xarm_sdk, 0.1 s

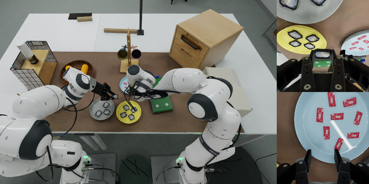R 490 7 50, 23 2 -97, 78 -60 17, 47. L 391 151 118, 1 -65 -76, 100 2 -1, 37. Camera -156 -12 1037, 53 -2 -85, -1 -100 2
right.set_servo_cartesian([490.5, 6.5, 50.2, 170.1, -8.9, 54.1])
right.set_gripper_position(451)
left.set_servo_cartesian([391.2, 150.9, 117.7, -179.5, 40.4, 91.6])
left.set_gripper_position(360)

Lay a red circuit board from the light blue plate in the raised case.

right.set_servo_cartesian([493.8, 6.7, 54.2, 168.7, -10.5, 56.3])
right.set_gripper_position(444)
left.set_servo_cartesian([391.3, 150.9, 117.8, -179.5, 40.4, 91.6])
left.set_gripper_position(0)
